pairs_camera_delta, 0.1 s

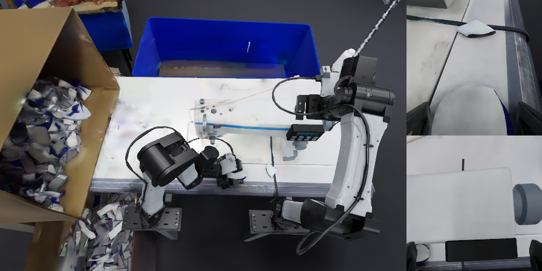R 328 -75 684, 3 -4 100, 100 4 -3, 98. L 140 147 914, 89 13 44, 12 86 -49, 78. Camera 889, 0 -47 -88

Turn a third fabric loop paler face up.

R: position x=+0 y=+0 z=+0 | L: position x=+3 y=-8 z=-2 rotation rx=+0.9 ry=-0.3 rz=-0.8 grip=+1
